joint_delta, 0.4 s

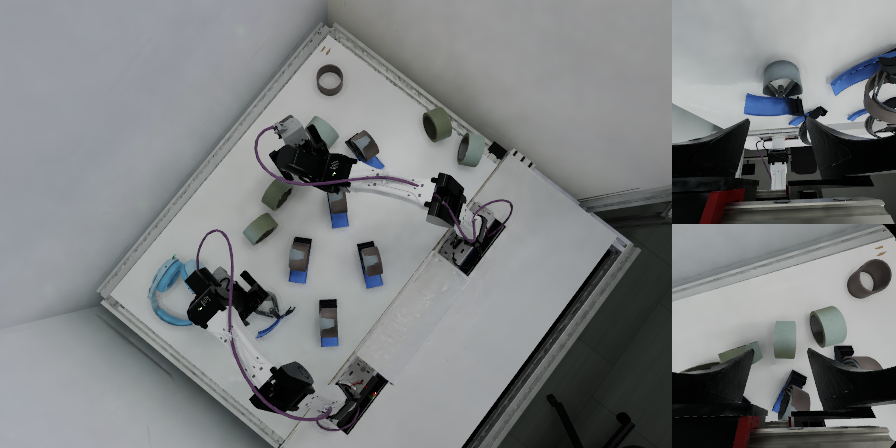R joints 20 124 112 -37 24 29, 534 -150 162, 71 -16 -69, -26 -96 -4, 87. L joints -6 128 113 -83 1 -1, 361 263 100, -15 -2 -99, -8 -100 3, 90. Camera 292 -6 1184, 4 -6 -100, -78 -62 1

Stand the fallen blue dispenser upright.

R504499496474521509499 L483522488544482535501
